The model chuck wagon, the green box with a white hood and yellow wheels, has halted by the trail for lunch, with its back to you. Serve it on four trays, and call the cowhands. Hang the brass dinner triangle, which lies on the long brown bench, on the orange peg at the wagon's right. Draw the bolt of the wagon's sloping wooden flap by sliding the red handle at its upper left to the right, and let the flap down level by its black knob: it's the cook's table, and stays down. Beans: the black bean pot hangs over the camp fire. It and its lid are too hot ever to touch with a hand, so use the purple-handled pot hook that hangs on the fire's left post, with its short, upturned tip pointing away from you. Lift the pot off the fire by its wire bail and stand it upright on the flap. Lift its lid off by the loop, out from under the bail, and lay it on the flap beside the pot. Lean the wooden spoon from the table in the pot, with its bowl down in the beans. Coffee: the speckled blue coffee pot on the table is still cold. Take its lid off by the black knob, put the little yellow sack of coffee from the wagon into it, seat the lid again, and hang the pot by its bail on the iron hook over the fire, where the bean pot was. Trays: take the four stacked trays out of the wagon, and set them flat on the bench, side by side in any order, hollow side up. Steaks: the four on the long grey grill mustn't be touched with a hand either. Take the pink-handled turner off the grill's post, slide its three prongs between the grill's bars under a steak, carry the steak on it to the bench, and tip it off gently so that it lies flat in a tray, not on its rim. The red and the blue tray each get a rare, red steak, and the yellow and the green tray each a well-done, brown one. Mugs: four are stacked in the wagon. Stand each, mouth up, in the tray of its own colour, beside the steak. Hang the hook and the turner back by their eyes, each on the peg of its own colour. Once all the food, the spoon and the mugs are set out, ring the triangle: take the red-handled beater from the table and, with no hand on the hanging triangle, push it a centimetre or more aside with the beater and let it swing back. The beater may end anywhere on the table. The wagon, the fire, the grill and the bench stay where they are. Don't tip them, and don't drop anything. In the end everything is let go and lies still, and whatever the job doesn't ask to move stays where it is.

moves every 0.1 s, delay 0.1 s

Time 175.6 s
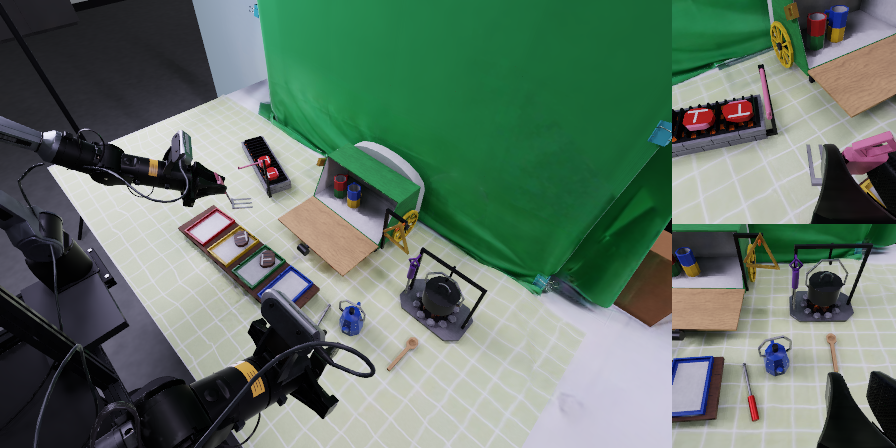C548 R495620307559556557570500428020 L432637409582549530529509405022

L492506527499495498490
L492506527499496497490
L490507532498496497490
L488506539498494495490
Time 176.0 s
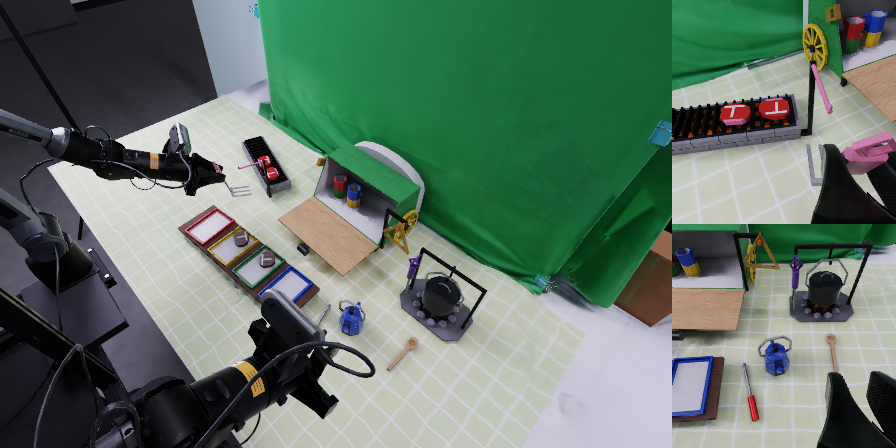C548 R495620307559556557570500428020 L429639420581546536537508407022

L493504527498496496490
L495501529499497495490
L494501534499497494490
L492501538498497494490
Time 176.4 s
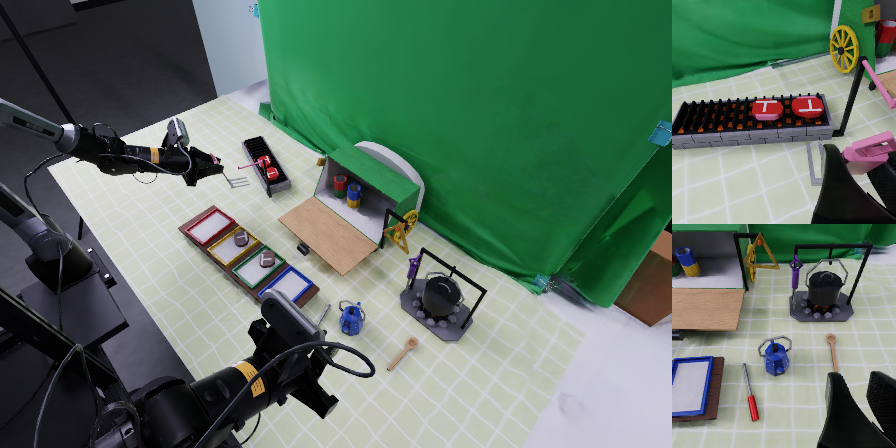C548 R495620307559556557570500428020 L425640430581543540542505409022

L494501530498498495490
L498502525498499496490
L500504522498500497490
L501505521499500497490
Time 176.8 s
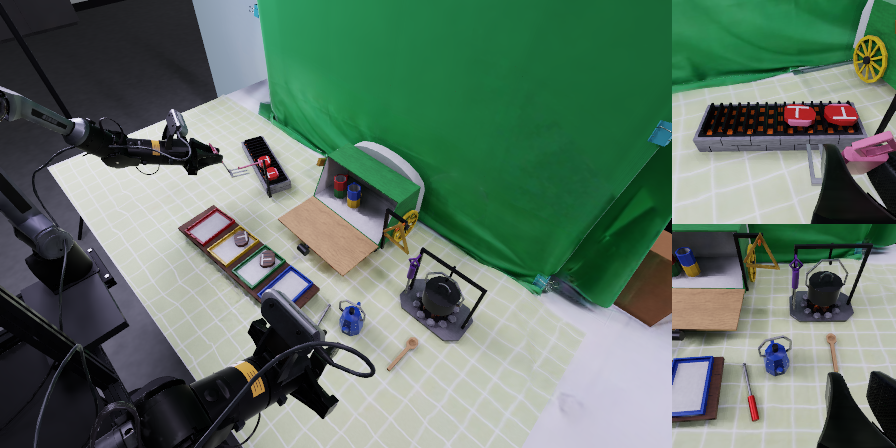C548 R495620307559556557570500428020 L423641440582539542545502410023

L501505518499500497490
L501503513
L504504509
L506505507
